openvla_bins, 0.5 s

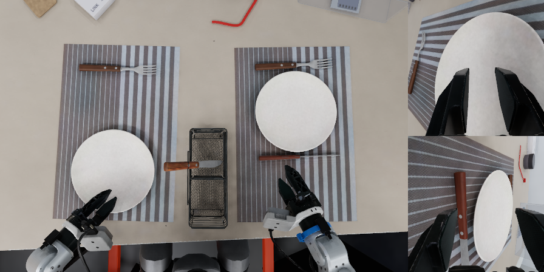R 182 91 633, -32 -75 58, 2 -62 -79, 55. L -213 139 636, 54 -62 57, 22 76 62, 24. Camera 713, 1 -7 -100

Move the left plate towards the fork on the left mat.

128 128 129 127 127 129 175 105 159 131 162 76 131 69
